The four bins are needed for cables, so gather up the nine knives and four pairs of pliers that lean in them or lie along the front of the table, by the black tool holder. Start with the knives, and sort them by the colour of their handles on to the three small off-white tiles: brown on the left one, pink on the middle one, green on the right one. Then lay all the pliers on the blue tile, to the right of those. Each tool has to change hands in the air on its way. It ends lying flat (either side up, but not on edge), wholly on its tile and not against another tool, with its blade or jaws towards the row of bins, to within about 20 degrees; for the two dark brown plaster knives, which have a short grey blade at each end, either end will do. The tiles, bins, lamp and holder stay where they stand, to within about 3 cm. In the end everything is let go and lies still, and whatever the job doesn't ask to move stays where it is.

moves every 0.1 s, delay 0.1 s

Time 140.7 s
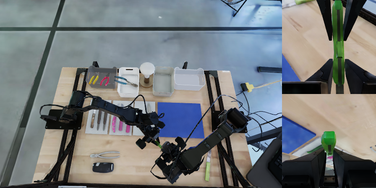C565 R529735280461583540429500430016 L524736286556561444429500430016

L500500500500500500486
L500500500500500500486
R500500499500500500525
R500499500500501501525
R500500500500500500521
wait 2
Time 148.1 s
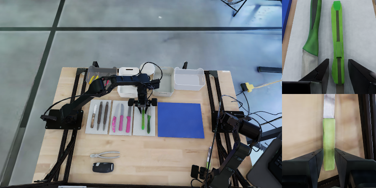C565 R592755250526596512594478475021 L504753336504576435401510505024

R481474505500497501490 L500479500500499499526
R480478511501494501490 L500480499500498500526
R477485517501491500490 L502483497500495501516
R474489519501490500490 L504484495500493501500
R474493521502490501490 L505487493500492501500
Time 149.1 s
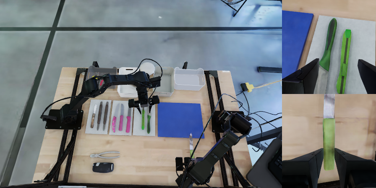C565 R568742266520595522598479500021 L507739331513577437401506486049

R473496521502490500490 L506491490500492501500
R473496522502490500490 L507491489500492501500
R473496522502489501490 L507490489500493501500
R473497521502489501490 L507491489499492501500
R472497521503490501490 L507492489499492501500
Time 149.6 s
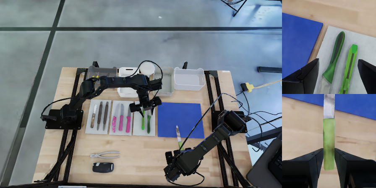C565 R555740276516595527596479517021 L510735325520577440404504473049

R473496521502490501490 L507492489500492501500
R473497521502490500490 L507492489500492501500
R473497521502489500490 L507492488500492501500
R473497521502489501490 L508493488500492501500
R473497522502490501490 L508494488500492501500
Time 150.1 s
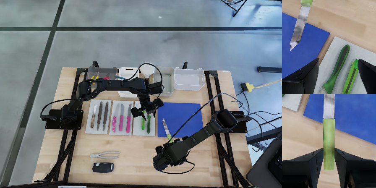C565 R542739287510594533592479533021 L514731320526578443408502460049

R474497519502491501490 L508494489500493501500
R478498516502492500490 L506496490500494501500
R482497513501493500490 L505497493500495501500
R491499507501496500490 L503498496
R493499506501497500490 L502499497500498500500
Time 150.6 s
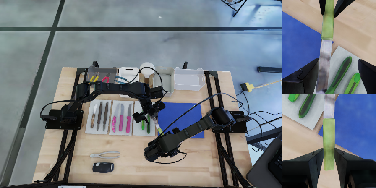C565 R532738296505593536587478545021 L517729315530579446413500451049

R492499506501497501490 L503500496500498500500
R490499507 L503500496
R492499505500497500490 L502500497500498500500
R494499504 L502500497
R495499503501498500490 L502500498500498500500
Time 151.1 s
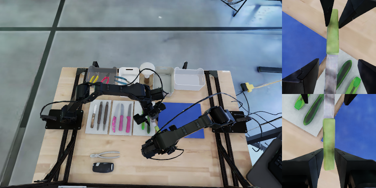C565 R528738298503593536585479549021 L518730313532579447415500448049

R496500503 L501500499
R496500504501498500490 L501500499
R495499504 L501500498500499500500
R496499503 L501500498
R498499501
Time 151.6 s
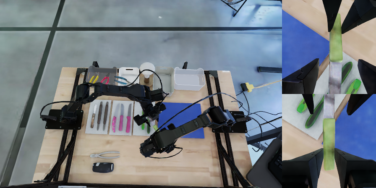C565 R526738300502593538583478550021 L518730313533579448416500446049

hold
hold
hold
hold
L504507494498501499500
L508515489497502498500
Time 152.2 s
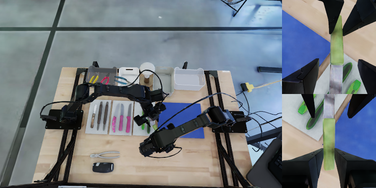C565 R526738300502593537584478550021 L519730312533579448416500446049

L508517487497502499500
L506515489498501499500
L504510492
L503506494
L502504498
